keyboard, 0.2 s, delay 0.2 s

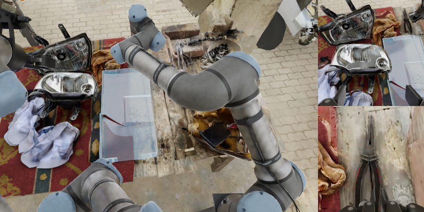R -81 847 826, -2 97 26, 100 0 8, 12. L -349 494 413, -1 87 49, 100 1 -1, 88. Camera 923, 2 87 50, 100 -2 0

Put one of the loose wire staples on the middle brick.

R> a2 r1 s5
